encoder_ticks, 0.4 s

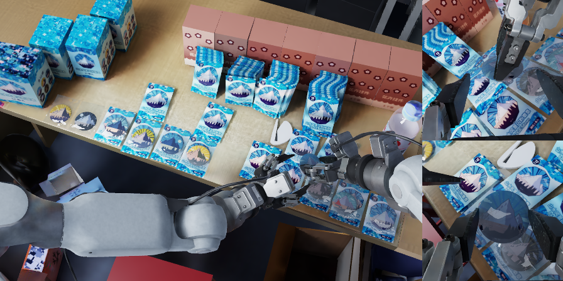R joints 42 55 -93 77 106 -28 -15, 656 -43 87, 35 54 -76, 70 -69 -17, 53. L joints -25 -49 82 -103 -73 7 -25, 624 -18 100, 74 -51 -43, -66 -67 -34, 68. Camera 106 34 1087, 47 14 -87, 28 -96 0
2526,2671,986,2923,3260,1726,1881,53,1758,1486,2986,872,1220,2127,1760,68

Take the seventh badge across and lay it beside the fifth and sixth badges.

2526,2671,986,2923,3260,1726,1881,40,1765,1462,2986,902,1216,2123,1766,67
